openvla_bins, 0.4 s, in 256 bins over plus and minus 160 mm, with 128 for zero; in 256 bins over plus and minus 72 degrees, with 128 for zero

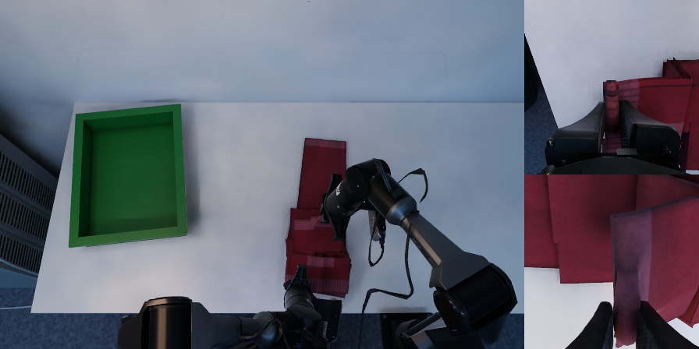R 146 98 950, -22 41 89, -3 90 -42, 11. L 80 264 969, 3 -4 100, 14 -99 -5, 12. Camera 1063, 0 -36 -93

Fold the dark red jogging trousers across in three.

129 116 128 132 129 128 0 128 128 128 128 128 128 0
